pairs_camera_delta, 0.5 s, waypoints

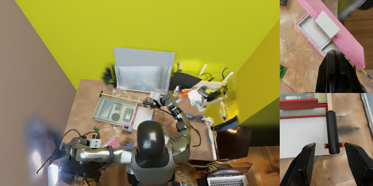R 84 74 1149, -59 22 78, 32 -82 48, 42. L -252 338 1032, 50 44 75, -3 87 -49, 0. Camera 1156, -2 -50 -87

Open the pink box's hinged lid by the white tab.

R: position x=-12 y=-8 z=+3 rotation rx=+0.5 ry=-0.6 rz=-2.1 grip=+1 | L: position x=-3 y=-6 z=-6 rotation rx=-0.4 ry=-0.7 rz=-0.5
